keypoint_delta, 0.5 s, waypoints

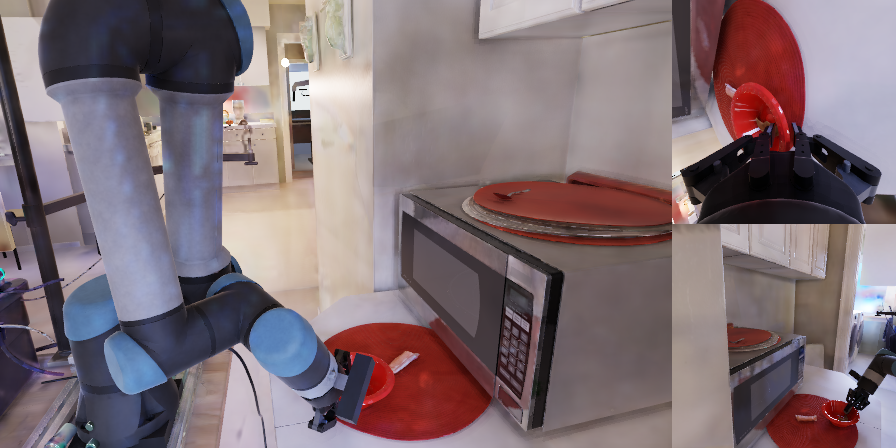R 0 517 606, 26 80 54, -36 60 -71, 27. Camera 552, -1 30 95, 100 2 0

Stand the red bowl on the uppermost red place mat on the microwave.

R500502503496509488507491509
